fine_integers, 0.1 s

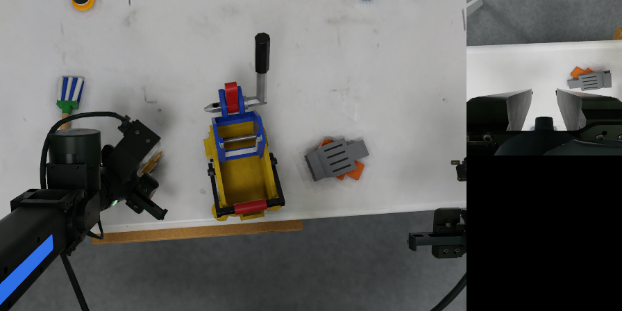R 318 -258 153, 42 0 -91, 0 100 0, 32. L 418 178 19, 39 -31 -87, 63 77 0, 30. Camera 261 33 759, 24 -1 -97, -2 -100 0
31769,-25773,15267,15,27093,-53,3152,41751,17794,1873,8890,24900,-2286,2953

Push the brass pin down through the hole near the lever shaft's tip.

31766,-25793,15251,17,27098,-56,3214,41829,17720,1216,8810,24949,-2316,2982
